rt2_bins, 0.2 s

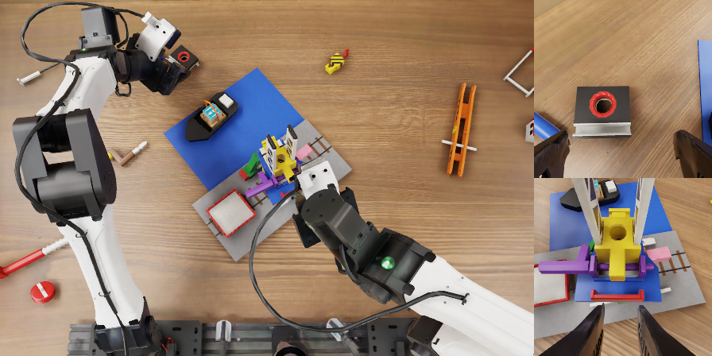R 239 -39 149, 66 33 -68, 44 -90 0, 24. L 557 226 66, 50 -51 -70, -68 -73 4, 73. Camera 29 21 890, 31 1 -95, -1 -100 -1

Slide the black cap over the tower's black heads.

0 128 128 128 128 128 128 189 128 128 128 128 128 129 49
